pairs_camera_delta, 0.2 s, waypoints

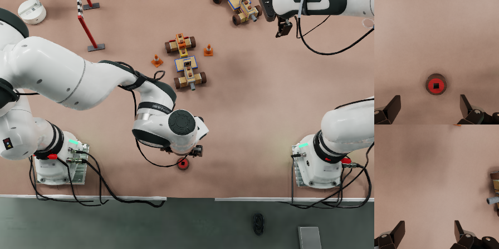R 360 -394 1118, 0 32 95, -23 -92 31, 77. L -20 110 1026, -1 34 94, 99 15 -4, 88. Camera 1123, 0 -31 -95

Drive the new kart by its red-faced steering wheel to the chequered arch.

R: position x=+0 y=+0 z=+0 grip=+1 | L: position x=+1 y=+35 z=+9 rotation rx=+2.0 ry=+1.1 rz=+0.2 grip=-1
